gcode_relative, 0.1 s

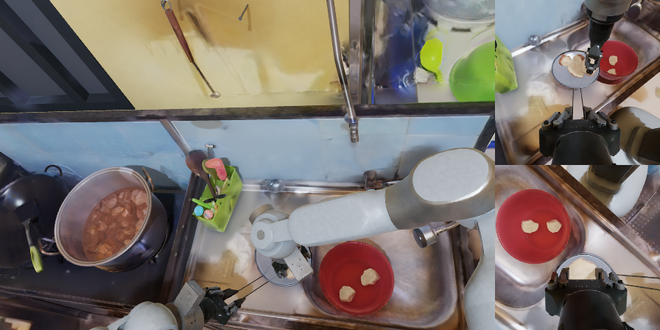R 423 -11 161, 0 0 -100, -34 94 0, 52. L 375 139 223, 29 -42 -86, -82 -58 0, 26. Camera 148 -70 1158, 54 10 -84, -18 -95 -24

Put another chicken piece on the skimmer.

T1 G91 G1 X-0.4 Y-0.1 Z0.7 A0.1 B0.0 C0.2 S65.6
T2 G91 G1 X0.0 Y0.0 Z0.0 A0.0 B0.0 C0.0 S0.0
